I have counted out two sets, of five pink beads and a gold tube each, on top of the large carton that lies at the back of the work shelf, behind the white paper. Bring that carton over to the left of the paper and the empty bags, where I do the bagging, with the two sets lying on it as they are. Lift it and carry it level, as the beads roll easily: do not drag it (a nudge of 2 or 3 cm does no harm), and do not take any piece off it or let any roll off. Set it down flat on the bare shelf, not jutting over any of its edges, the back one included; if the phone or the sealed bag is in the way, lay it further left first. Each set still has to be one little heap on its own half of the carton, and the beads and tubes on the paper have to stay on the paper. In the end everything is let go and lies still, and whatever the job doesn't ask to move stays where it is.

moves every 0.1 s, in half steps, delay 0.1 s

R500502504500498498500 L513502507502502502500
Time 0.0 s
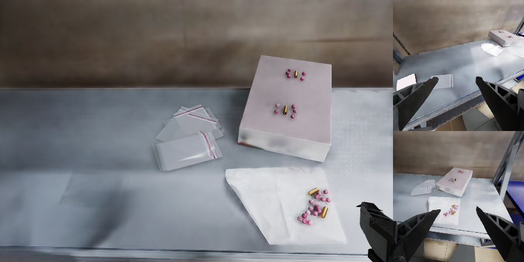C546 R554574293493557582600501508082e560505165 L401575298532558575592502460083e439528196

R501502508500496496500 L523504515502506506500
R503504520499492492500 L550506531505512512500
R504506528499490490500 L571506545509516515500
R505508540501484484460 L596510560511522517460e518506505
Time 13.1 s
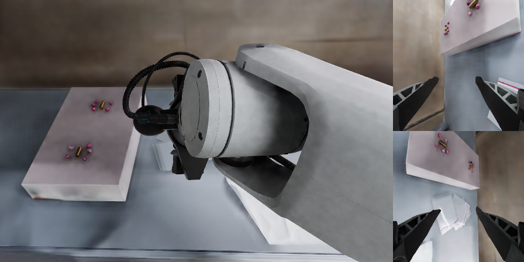C546 R488588335468572562502436576081e568534241 L407588339528562573497577436082e409523219

L504502498
L504502498
hold
hold
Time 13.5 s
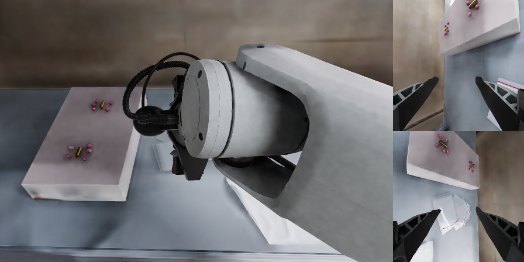C546 R488588335468572561502436577081e568534241 L407588339528562573497577436082e409523219

hold
hold
hold
hold
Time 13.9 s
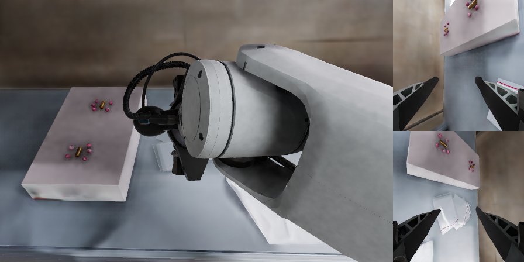C546 R488588335468572561502436577081e568534241 L407589339528562573497577436082e409523219

hold
hold
hold
hold
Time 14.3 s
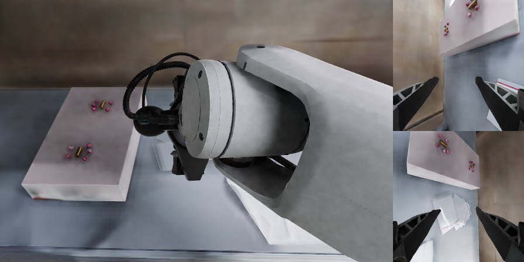C546 R488588335468572561502436577081e568534241 L407589339529562573497577436082e409523219

done
